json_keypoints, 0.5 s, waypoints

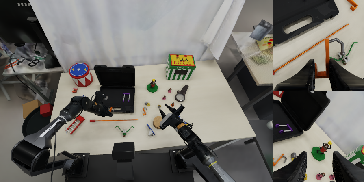R 225 -202 239, 88 39 -28, 47 -66 59, 36. L 246 124 180, 18 -35 -92, -51 -83 22, 20. Camera -112 -33 950, 54 -3 -84, -5 -100 0
{"right": {"points": [119.4, -248.5, 271.9, 211.6, -183.7, 222.2, 238.1, -220.3, 254.9]}, "left": {"points": [224.0, 165.6, 290.5, 235.2, 106.8, 184.5, 255.9, 140.3, 175.8]}}

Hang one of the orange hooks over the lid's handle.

{"right": {"points": [153.1, -206.5, 287.5, 239.0, -135.8, 234.5, 263.7, -152.5, 281.5]}, "left": {"points": [243.0, 145.4, 306.2, 262.8, 81.3, 205.7, 279.0, 104.5, 198.3]}}
